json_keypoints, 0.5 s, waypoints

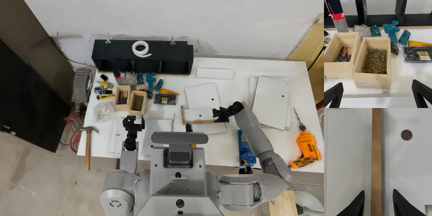R 485 -300 61, -8 55 -83, 100 8 -5, 36. L 450 241 172, 93 -1 -36, -2 -100 -2, 89. Camera -25 47 1440, 39 2 -92, 2 -100 -1
{"right": {"points": [495.2, -365.4, 160.9, 457.5, -302.0, 62.3, 512.8, -297.5, 59.7]}, "left": {"points": [338.1, 242.9, 215.5, 448.8, 186.6, 171.2, 451.2, 295.9, 173.1]}}

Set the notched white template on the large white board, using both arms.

{"right": {"points": [493.3, -361.5, 148.9, 455.5, -298.0, 50.3, 510.7, -293.5, 47.6]}, "left": {"points": [336.1, 242.9, 213.5, 446.8, 186.5, 169.2, 449.2, 295.8, 171.1]}}
